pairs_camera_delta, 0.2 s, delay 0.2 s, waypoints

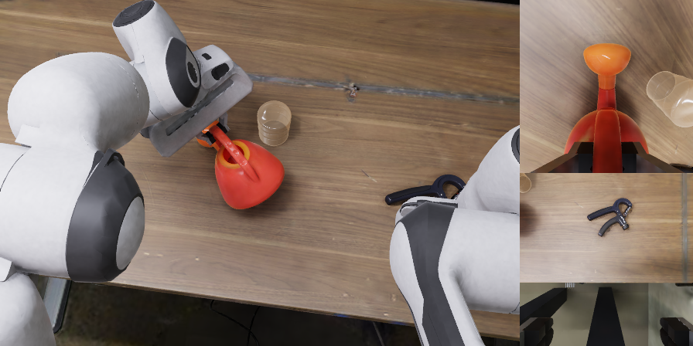R 271 96 850, 2 41 91, 99 11 -7, 78. L -78 -72 1148, 38 58 72, 77 -63 10, 17. Camera 1135, 0 -43 -91

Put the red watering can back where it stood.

R: position x=+0 y=+0 z=+0 | L: position x=+0 y=-17 z=-36 rotation rx=+4.7 ry=-4.9 rz=+2.2 grip=-6
